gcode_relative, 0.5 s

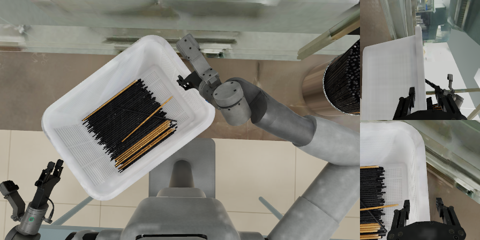R 464 -17 192, 47 36 -81, 61 -79 0, 50. L 169 408 170, 93 -37 0, 0 0 100, 37. Camera 295 -6 837, 3 2 -100, 1 -100 -2

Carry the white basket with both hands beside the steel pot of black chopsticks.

T1 G91 G1 X0.9 Y-0.2 Z-14.1 A-0.1 B-0.1 C-0.1 S50.5
T2 G91 G1 X8.5 Y-10.0 Z-1.0 A0.0 B0.1 C0.3 S35.9
